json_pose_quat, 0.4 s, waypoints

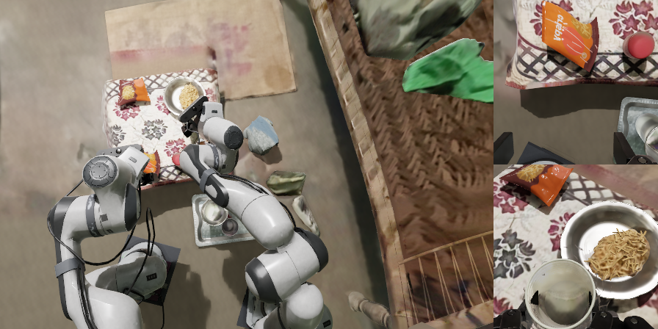R 589 268 276, 27 51 -82, 88 -47 -1, 50. L 287 345 401, -1 0 -100, 48 -88 0, 88. Camera 289 115 1386, 17 -10 -98, 28 -95 15
{"right": {"position": [0.589, 0.268, 0.276], "rotation": [0.159, -0.817, -0.490, -0.258], "gripper": 0.050}, "left": {"position": [0.287, 0.345, 0.401], "rotation": [0.001, -0.968, -0.249, 0.002], "gripper": 0.088}}

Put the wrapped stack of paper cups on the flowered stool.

{"right": {"position": [0.570, 0.278, 0.252], "rotation": [0.155, -0.815, -0.496, -0.256], "gripper": 0.011}, "left": {"rotation": [0.001, -0.968, -0.249, 0.003]}}
